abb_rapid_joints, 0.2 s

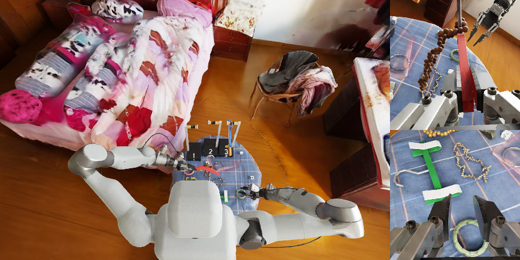R joints -79 -14 -11 109 52 27 -26, 276 -277 132, 28 69 -66, 93 -38 0, 28. L joints -64 -50 132 -112 -109 -10 42, 355 14 292, -7 -87 -49, -86 -20 46, 10. Camera -100 -13 1442, 53 2 -84, 2 -100 -1
T_ROB_R: MoveAbsJ [-78.6,-14.0,-11.2,108.6,51.5,26.8,-25.9], vmax, fine, tool0;
T_ROB_R: g_MoveTo 27.5;
T_ROB_L: MoveAbsJ [-64.5,-50.2,132.1,-111.8,-109.4,-10.3,41.8], vmax, fine, tool0;
T_ROB_L: g_MoveTo 10.0;

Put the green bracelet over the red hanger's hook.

T_ROB_R: MoveAbsJ [-80.2,-10.5,-11.1,104.5,48.2,27.1,-26.7], vmax, fine, tool0;
T_ROB_R: g_MoveTo 28.5;
T_ROB_L: MoveAbsJ [-60.6,-46.9,132.2,-110.2,-104.4,-17.0,42.5], vmax, fine, tool0;
T_ROB_L: g_MoveTo 0.0;
